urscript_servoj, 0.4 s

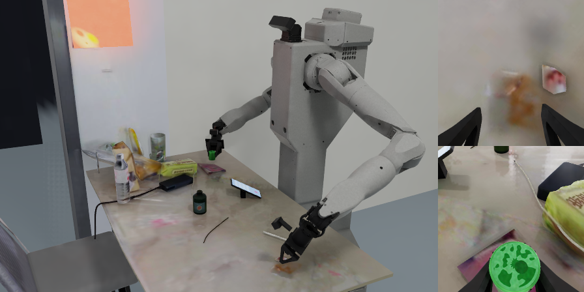R joints 40 -47 -11 103 -26 9 52, 340 -355 83, 45 79 -42, 87 -50 0, 37. L joints -28 60 13 -84 12 12 59, 408 594 63, 32 -39 -87, -77 -64 1, 55. Camera 1059 1694 926, -33 -88 -34, -94 35 0
servoj([0.7011, -0.8220, -0.1912, 1.7926, -0.4523, 0.1657, 0.9034]) # right
rq_move(151) # right
servoj([-0.4926, 1.0438, 0.2355, -1.4688, 0.2102, 0.2174, 1.0319]) # left
rq_move(101) # left

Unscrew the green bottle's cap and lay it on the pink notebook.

servoj([0.6543, -0.8102, -0.1376, 1.7655, -0.4245, 0.1694, 0.8904]) # right
rq_move(255) # right
servoj([-0.5180, 1.0284, 0.2375, -1.5085, 0.1985, 0.2301, 1.0037]) # left
